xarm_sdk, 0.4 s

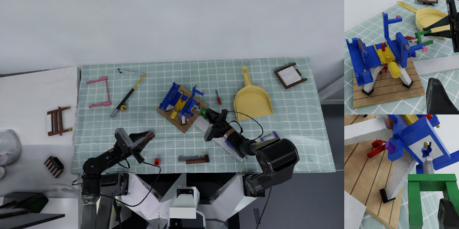R 305 -115 120, 78 55 -29, 50 -28 82, 10. L 165 138 256, 56 -74 -37, -80 -60 -1, 22. Camera 0 -11 1062, 30 6 -95, 1 -100 -6
right.set_servo_cartesian([304.8, -114.7, 120.2, 109.6, -30.1, 115.3])
right.set_gripper_position(81)
left.set_servo_cartesian([164.8, 138.2, 255.8, -178.0, -68.3, -54.9])
left.set_gripper_position(185)

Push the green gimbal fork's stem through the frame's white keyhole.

right.set_servo_cartesian([307.7, -110.0, 120.2, 109.3, -30.0, 115.4])
right.set_gripper_position(0)
left.set_servo_cartesian([164.8, 138.2, 256.1, -178.3, -68.3, -54.7])
left.set_gripper_position(191)
